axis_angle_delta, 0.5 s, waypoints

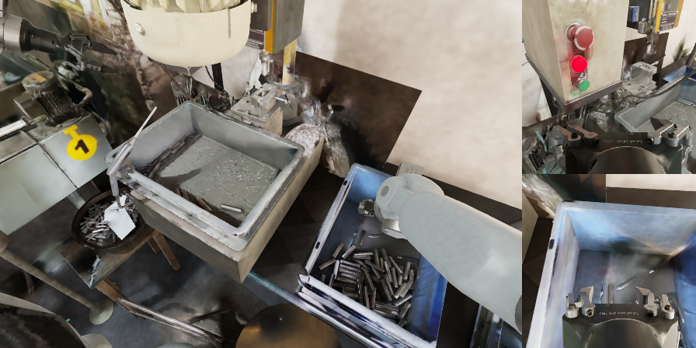R 678 -215 155, 49 8 -87, 16 -99 0, 65. L 490 507 447, 74 -48 -47, -55 -84 0, 101. Camera 179 -199 774, 52 40 -75, 61 -80 0

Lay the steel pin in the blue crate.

right position: -2.6 0.0 8.3; rotation: 0.22 -0.98 0.00 3.8; gripper: 10.2
left position: 0.0 0.0 0.0; gripper: 10.2
